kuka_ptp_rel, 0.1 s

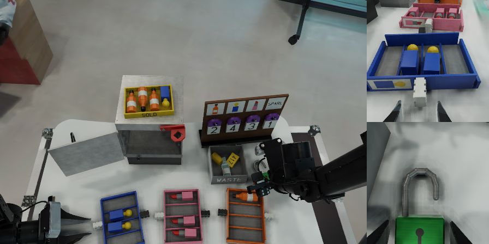R joints 5 101 27 17 -4 -8, 315 -254 16, 48 13 -87, 27 -96 0, 54. L joints 23 131 34 -25 68 125, 199 216 23, 18 -93 -31, -98 -19 1, 30. Camera -28 -5 780, 57 -3 -82, -4 -100 1

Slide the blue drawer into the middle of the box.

R: PTP_REL {A1 -0.05, A2 -1.91, A3 0.45, A4 -2.92, A5 -0.09, A6 -0.02}
R: GRIP(53.8)
L: PTP_REL {A1 -0.72, A2 0.05, A3 -0.56, A4 3.36, A5 0.65, A6 -2.22}
L: GRIP(30.4)
